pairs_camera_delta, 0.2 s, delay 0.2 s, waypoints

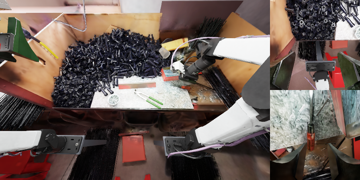R 325 -57 545, -19 37 91, 22 -89 40, 43. L -406 -117 303, 4 6 100, 100 1 -4, 87. Camera 505, -1 -52 -86

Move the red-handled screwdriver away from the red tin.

R: position x=-4 y=+9 z=+2 rotation rx=-1.7 ry=-2.1 rz=+0.8 grip=-1
